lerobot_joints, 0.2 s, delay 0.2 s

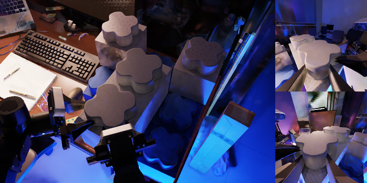R joints 69 90 92 -7 55 3, 295 48 401, 96 26 -8, 26 -97 0, 51. L joints -4 79 85 -18 70 11, 333 114 401, 27 -96 -9, -96 -28 3, 51. Camera 24 -10 994, 53 0 -85, -2 -100 -1
{"right_j1.pos": 69.5, "right_j2.pos": 90.3, "right_j3.pos": 91.7, "right_j4.pos": -6.6, "right_j5.pos": 54.7, "right_j6.pos": 2.9, "right_grip.pos": 59, "left_j1.pos": -3.9, "left_j2.pos": 78.9, "left_j3.pos": 85.1, "left_j4.pos": -17.7, "left_j5.pos": 69.7, "left_j6.pos": 10.7, "left_grip.pos": 58}

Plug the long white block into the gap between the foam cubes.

{"right_j1.pos": 66.6, "right_j2.pos": 88.7, "right_j3.pos": 92.3, "right_j4.pos": -8.4, "right_j5.pos": 48.1, "right_j6.pos": 1.6, "right_grip.pos": 35, "left_j1.pos": -5.3, "left_j2.pos": 79.3, "left_j3.pos": 86.6, "left_j4.pos": -16.1, "left_j5.pos": 65.5, "left_j6.pos": 8.4, "left_grip.pos": 34}
